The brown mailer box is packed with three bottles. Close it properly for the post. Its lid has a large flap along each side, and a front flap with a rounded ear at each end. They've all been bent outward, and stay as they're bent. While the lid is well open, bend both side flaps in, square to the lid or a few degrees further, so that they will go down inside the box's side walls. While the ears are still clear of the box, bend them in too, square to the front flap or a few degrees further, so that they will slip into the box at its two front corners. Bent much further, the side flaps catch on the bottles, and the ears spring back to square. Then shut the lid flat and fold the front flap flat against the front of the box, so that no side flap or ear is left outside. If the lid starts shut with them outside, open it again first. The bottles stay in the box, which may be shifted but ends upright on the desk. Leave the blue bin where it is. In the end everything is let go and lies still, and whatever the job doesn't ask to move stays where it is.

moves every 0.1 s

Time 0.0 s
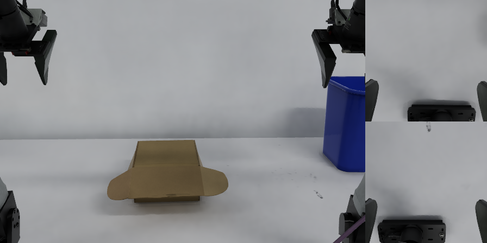C520 R588537418500590544600501498087 L411538423502589546600499498087

L504503497501499498500
L508505493501499497500
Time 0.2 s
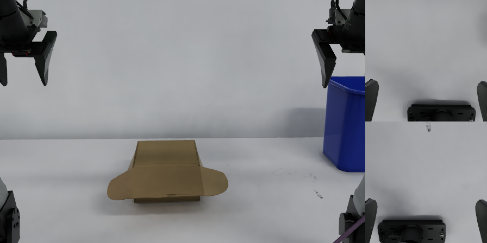C520 R588537418500590544600501498087 L411539423502589545600499498087

L517509486503497494500
L524506481506496492500
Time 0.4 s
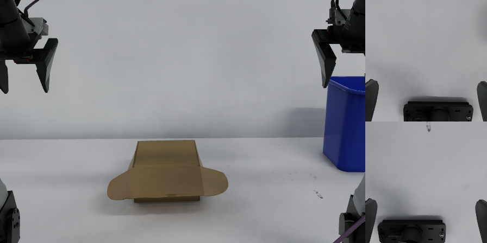C520 R588537418500590544600501498087 L413543420503590543600497500087

L537508474510494487500
L546511471512492483500
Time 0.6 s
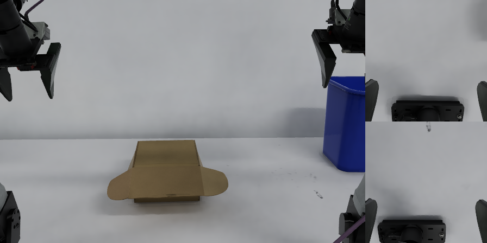C520 R588537418500590544600501498087 L416545417505589545600494501087

L557519467513490477500
L564522467514488474500
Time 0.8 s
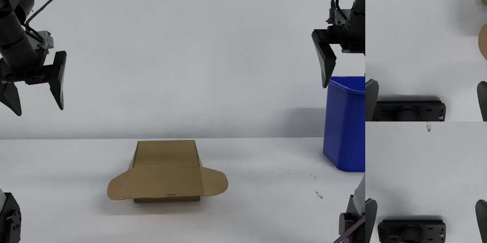C520 R588537418500590544600501498087 L424549409510587548599487504087

L568524470514486470500
L568523475514484468500
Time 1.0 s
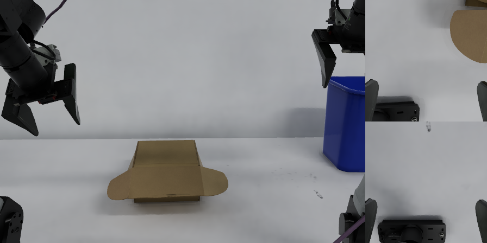C520 R588537418500590544600501498087 L435556401519583552597475505087

L565522481514480467500
L563521486514477467500
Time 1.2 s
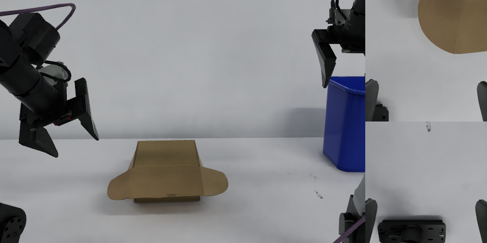C520 R588537418500590544600501498087 L446563394530578555592462505087

L561519493514474466500
L559516500514470464500
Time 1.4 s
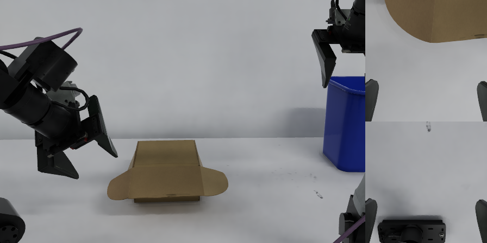C520 R588537418500590544600501498087 L460572386539571559586449504087

L557514509514467461500
L557509514515465457500
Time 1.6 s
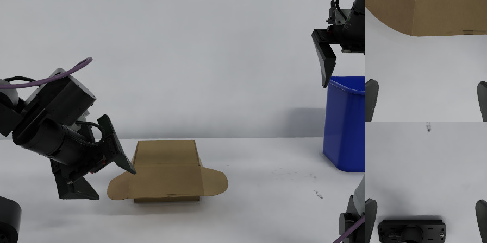C520 R588537418500590544600501498087 L467578383542566563581442506087

L558506519515466455500
L561504520515468454500
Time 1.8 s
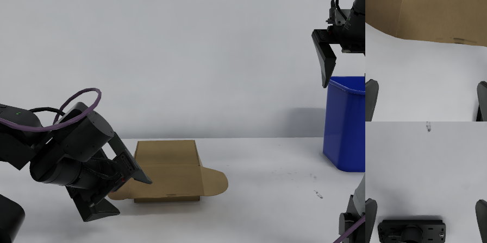C520 R588537418500590544600501498087 L477587383542554573570429513087

L558498520514472454500
L556490519513476453500
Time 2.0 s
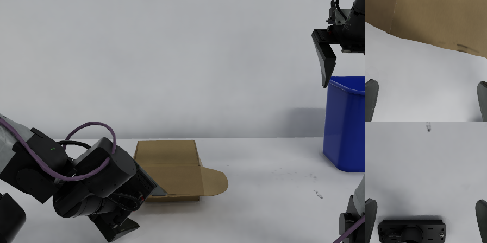C520 R588537418500590544600501498087 L485594385539545580561422515087

L546478518511481456500
L538471515509485460500
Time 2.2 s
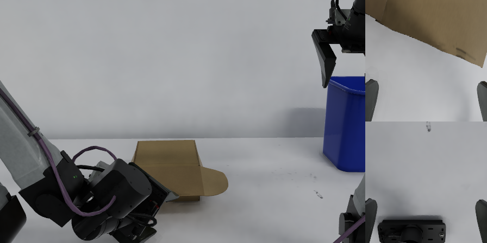C520 R588537418500590544600501498087 L491596387539536585548414515087

L526469511507489467500
L517475508506491475500
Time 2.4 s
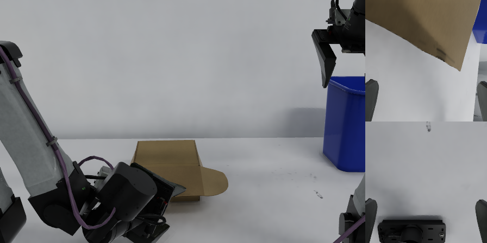C520 R588537418500590544600501498087 L495594388540529587536408514087

L509479506504494482500
L504484505503495488500
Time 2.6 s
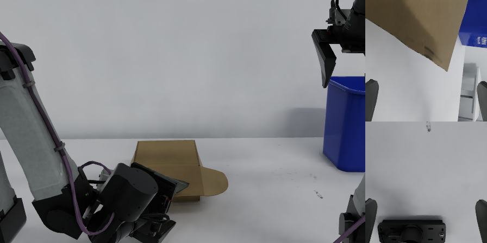C520 R588537418500590544600501498087 L497592388540524588529405513087

L500487504502496492500
L498492503502496495500
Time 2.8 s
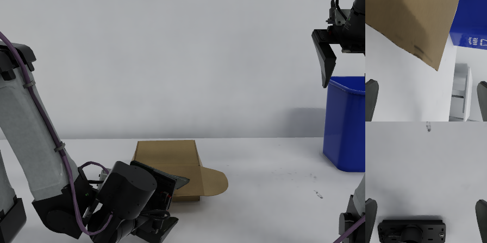C520 R588537418500590544600501498087 L498590388540523589525404513087

L497495503502497497500
L497496503502497498500
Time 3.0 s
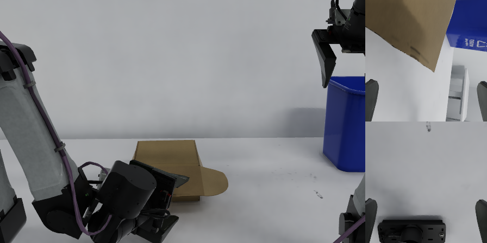C520 R588537418500590544600501498087 L498589389540522589524404513087

L497498502
L498499501
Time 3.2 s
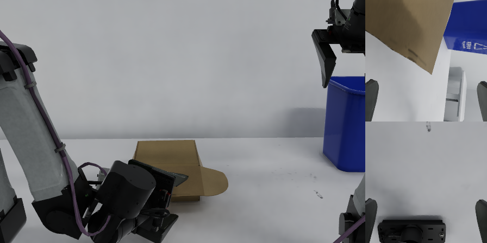C520 R588537418500590544600501498087 L497589389539521590523403512087

hold
hold
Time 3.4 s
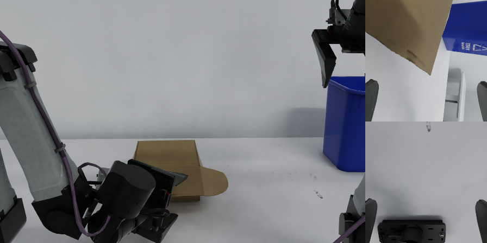C520 R588537418500590544600501498087 L497589389538520590522403512087

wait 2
L500499508500497502500
L500497517500493504500
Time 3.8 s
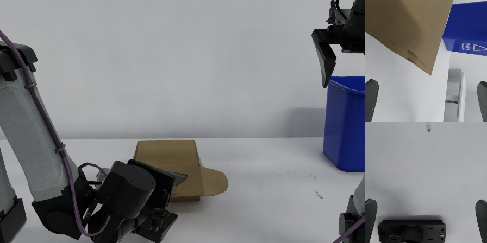C520 R588537418500590544600501498087 L497589390538520590523403512087

L501492526500488507500
L503487532501485509500
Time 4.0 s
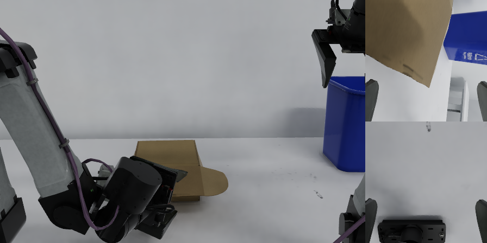C520 R588537418500590544600501498087 L498587394532521593524404513087

R495501505501501504500 L502475525500489507500
R489502509502502508500 L497469517499493506500
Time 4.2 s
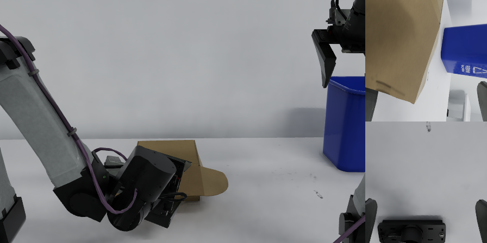C520 R588537418500590545600501498087 L499584397526521594525404514087

R480504518504504515500 L494456511498496504500
R471506524505505522500 L495444510498497502500
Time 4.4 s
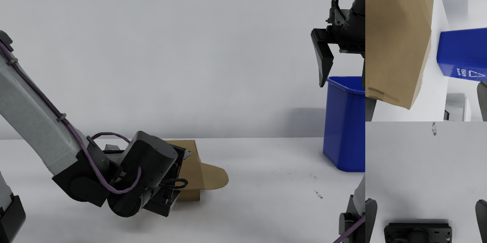C520 R586538419496589546600506496087 L499577398525521595524404515087

R462508532505505530500 L495437513497497501500
R455507537505505535500 L493436516496498503500
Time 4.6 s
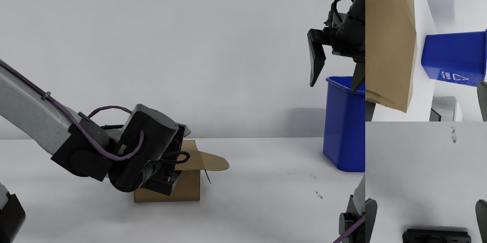C520 R582540423487587548598519493087 L499565401523520595521403515087

R450506540504505538500 L492436523495499503500
R448504541503505540500 L493436527495500504500
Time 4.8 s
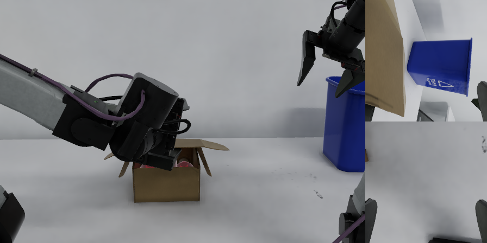C520 R576542429475583549593534490087 L498554405520521596517403517087

R445501541501503541500 L493439533495502504500
R444499540500502541500 L494440537494503505500
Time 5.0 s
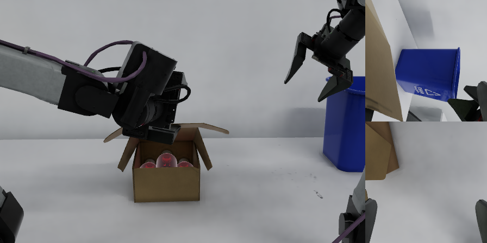C520 R570544435462578550585550487087 L497544412518522596515403519087

R443498538497500541500 L494445544494505504500
R443498536495499541500 L497448548494506504500
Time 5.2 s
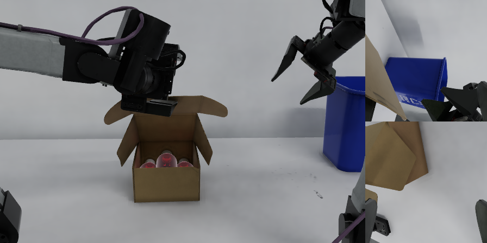C520 R563546440450571549575564484087 L495533421516522596512403520087

R444497535493497541500 L500461552494507504500
R444496533491496541500 L503470553494508505500
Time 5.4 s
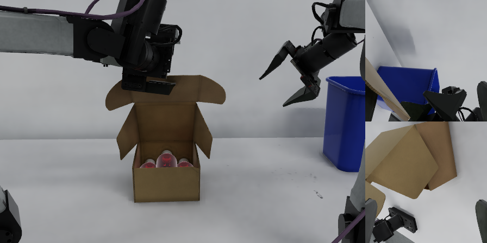C520 R556548446438563546563576481087 L494526431514524596512403522087

R445495531488494540500 L504476552494508504500
R445494529487492539500 L504478551495509502500
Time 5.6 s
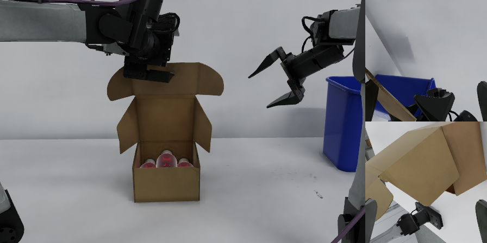C520 R548550451427554542549584477087 L493523442513526596512404525087

R449493525486490536500 L504483546496509501500
R453491521486489533500 L503487543496508500500
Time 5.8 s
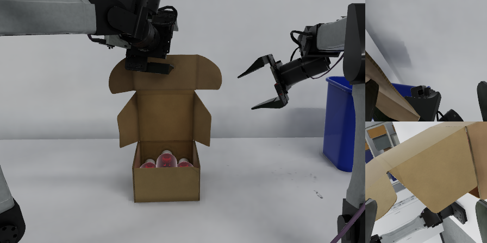C520 R541553456418545536537589471087 L492521451513528595512404527087

R462488515488490528500 L504489535497508500500
R468483512491491523500 L505489531498508500500
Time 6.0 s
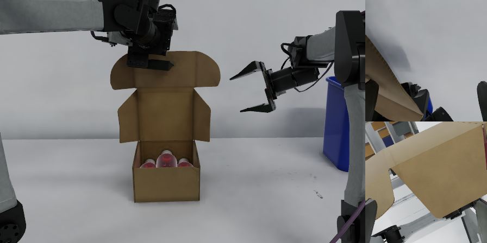C520 R536555458413538530527590465087 L492521458514530594512405528087

R477479508495492518500 L504490521498507500500
R482480506497492515500 L504489514499507500500
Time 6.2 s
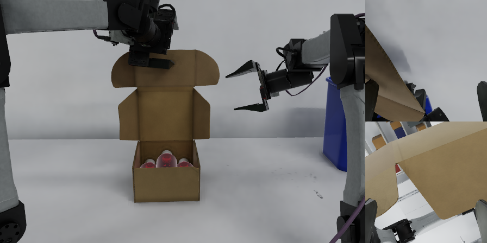C520 R533554460410533528522590463087 L493521462514531594512405529087

R488483503498494511500 L503489505500506500500
R491487500498495508500 L503489501500506500500
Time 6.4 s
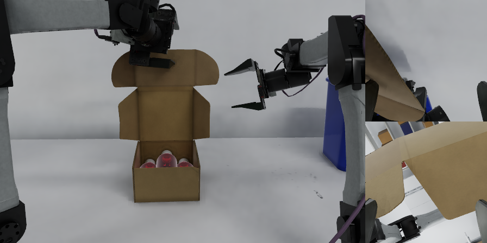C520 R532553461408530526519591463087 L493521462515531594512405530087

R493488498499495506500 L502489499500505500500
R493489498500495505500 L501489499500505500500
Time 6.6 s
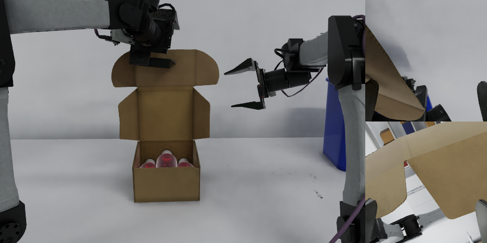C520 R532552461408529526518591463087 L493521462516532594512405530087

R493490498500495505500 L501489500501504500500
R493492497499496505500 L501489500501504500500
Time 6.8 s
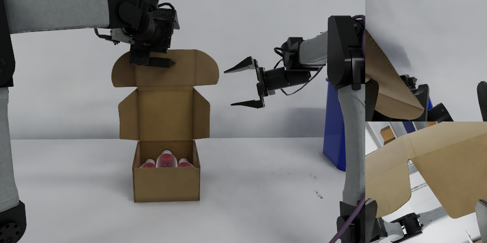C520 R531551461407528525518591463087 L493521462517531593512405530087

R494495497499496504500 L501490500501504500500
R497496498499498503500 L501494499
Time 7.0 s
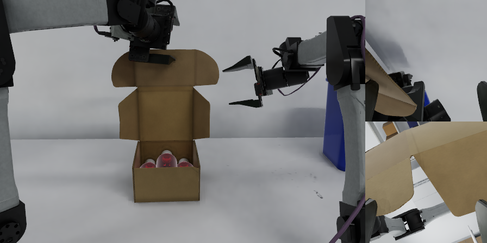C520 R530550461406526523516591463087 L493519463519531593512405529087

R499498500
hold
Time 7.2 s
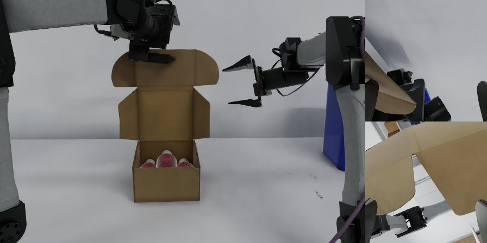C520 R530550461406525523516591462087 L493519462520531593513405529087

hold
hold
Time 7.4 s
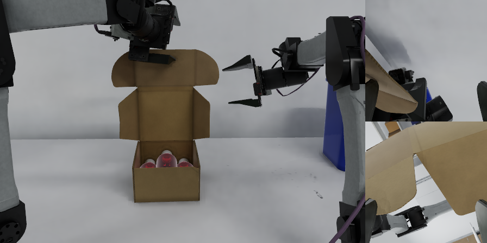C520 R530550461406525523515591463087 L494519462520531593514405529087

hold
hold
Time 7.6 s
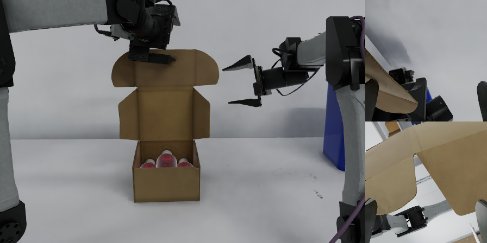C520 R530550461406525523515592463087 L494519462520531593514405529087

R495501499
R489501497501500500500
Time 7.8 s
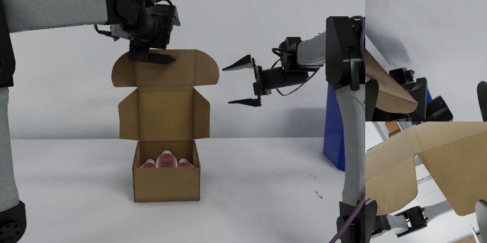C520 R529549461406525523515592463087 L494519462520531593514405529087

R480502491502500500500
R473503485503501500500
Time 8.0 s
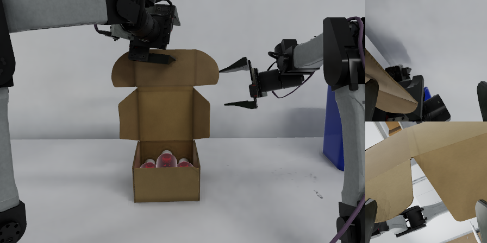C520 R526552460405524520515591462087 L494519462520531593514405529087

R478499477504502499500
R485488473507504499500
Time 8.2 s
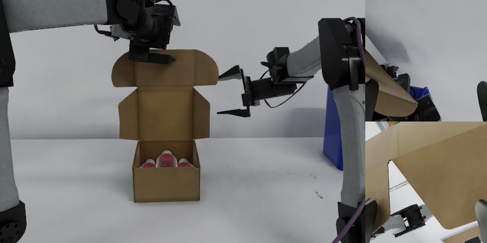C520 R521555455405524518515590460087 L494519462520531593514405529087

R491482478509505501500 L495500496
R491484483509506503500 L490501492
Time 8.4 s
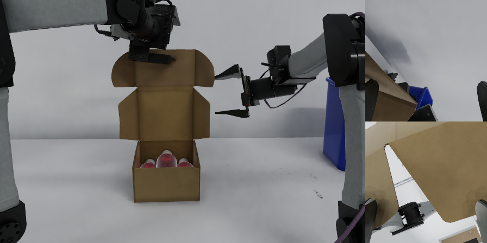C520 R520554451404522519513591462087 L493519462520531593514405529087

R491488490508506503500 L475504482499503499500
R492491495507506503500 L461506472499506498500
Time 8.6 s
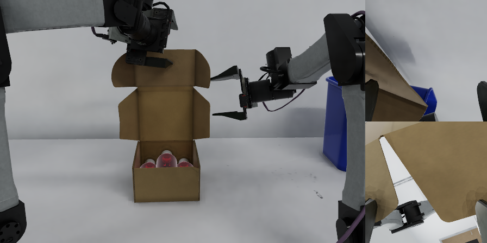C520 R518554448404520520511592462087 L490523461520535592515406532087

R494489499507506502500 L445503465500511495500
R496487500507506501500 L439498462501517492500
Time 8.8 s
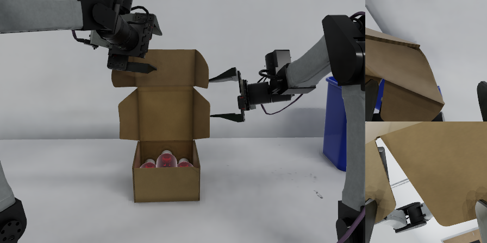C520 R517555448404519520510592462087 L482525457521537591515407534087

R497486499507506501500 L440504466501525489500
R498487498506506500500 L446511470500533488500
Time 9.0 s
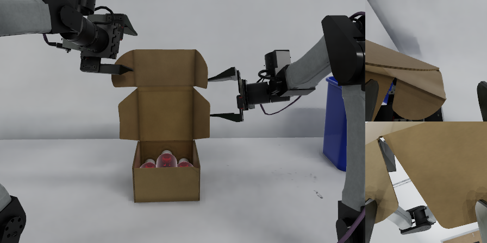C520 R516554448404517521508593463087 L463525453529536589511407535087

R498488498506505500500 L458522477498543486500
R498489499506505500500 L469527481497551484500
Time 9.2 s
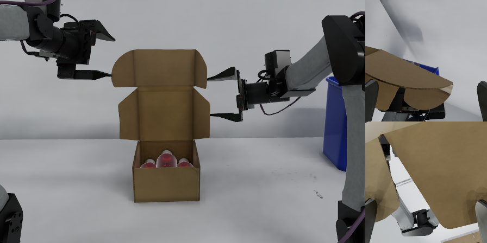C520 R516554448404516522508593464087 L450529453542537583509407537087

R498490499505505500500 L487531486497557483500
R498491498505505500500 L498536490497560481500
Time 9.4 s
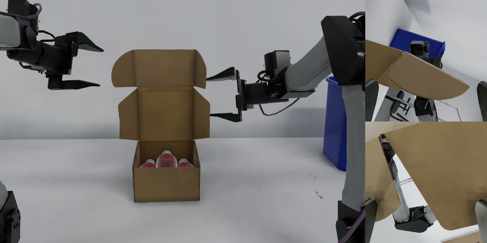C520 R515554448404515522507593464087 L444537455561537569510409540087

R498490498505505500500 L517530489500554482500
R499490499505506500500 L528526485501547482500
